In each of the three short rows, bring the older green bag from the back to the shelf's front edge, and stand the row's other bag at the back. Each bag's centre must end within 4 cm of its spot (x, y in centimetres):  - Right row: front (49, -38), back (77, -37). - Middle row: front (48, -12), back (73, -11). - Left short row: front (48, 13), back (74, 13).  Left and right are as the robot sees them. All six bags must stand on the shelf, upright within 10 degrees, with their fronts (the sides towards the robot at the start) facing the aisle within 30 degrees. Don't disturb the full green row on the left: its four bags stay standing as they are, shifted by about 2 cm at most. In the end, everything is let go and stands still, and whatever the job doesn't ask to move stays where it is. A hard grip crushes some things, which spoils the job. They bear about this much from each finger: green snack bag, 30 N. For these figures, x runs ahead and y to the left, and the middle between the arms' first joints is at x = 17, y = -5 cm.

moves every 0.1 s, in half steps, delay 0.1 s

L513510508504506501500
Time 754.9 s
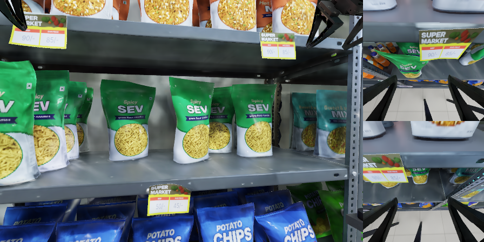C502 R586465352488553584599498515098 L415467325485555582599501517098

L524522514506510501500
L545536525514518502500
L554538533521520505500
L559532540529522507500
L558524546536520506500
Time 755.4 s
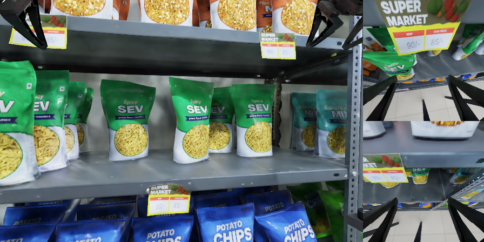C502 R586465352488553584599498515098 L427478328502553585600499499098

L553510547538514502500
L553500547542512501500
L555492551545510497500
L558490554547508495500
L563488565548508491500
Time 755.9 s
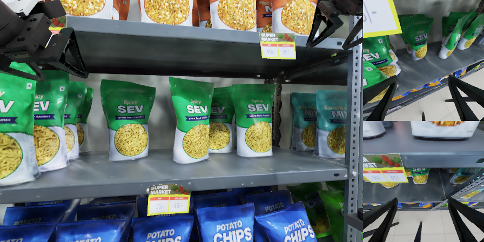C502 R586465352488553584599498515098 L445489334522541589597500475098

L565482573548508489500
L556472582547506487500
L551468587543504484500
L549460587541506484500
L550452583541508482500
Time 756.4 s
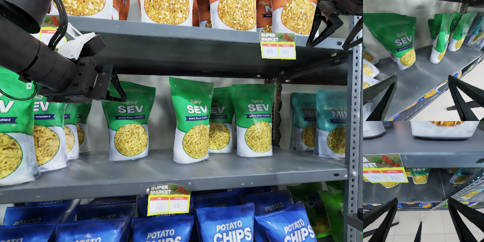C502 R586465352488553584599498515098 L458498346533532589594501465098

L554444581543510483500
L559444578541512482500
L563444577541516482500
L566442579539516482500
L578426585542520480500
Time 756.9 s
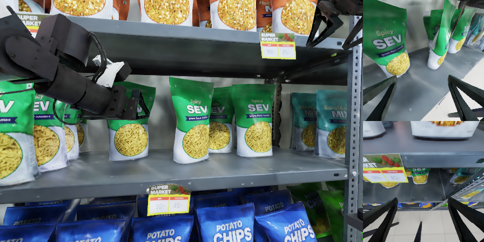C502 R586465352488553584599498515098 L468507360539529588591501459098

L587418591544522479500
L586418584542520478500
L582428574538518480500
L567434553531514483500
L554438541527510484500
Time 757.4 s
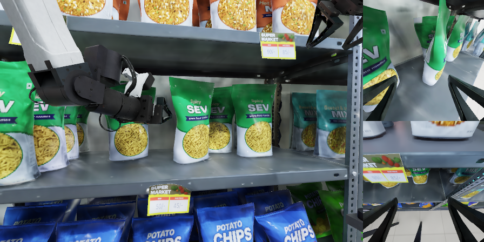C502 R586465352488553584599498515098 L483506377549516586587501450098

L535446522522508487500
L522454514518506489500
L513460508514504490500
L513464506511504492500
L513466506511504492500
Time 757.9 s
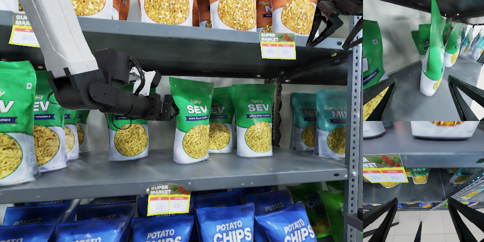C502 R586465352488553584599498515098 L486503379551511585586502449098

L511466506511504492500
L511472506509504493500
L508482503505502495500
L506492501
hold
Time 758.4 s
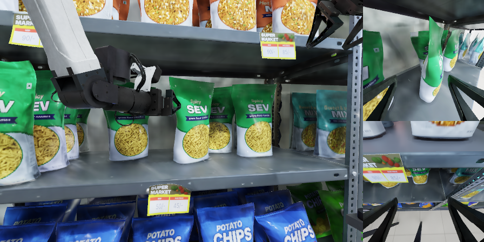C502 R586465352488553584599498515098 L487499381552505585585501448098

hold
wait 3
L515504510502502500500
L531506519
L548506532504502499500
L555502537507500497500
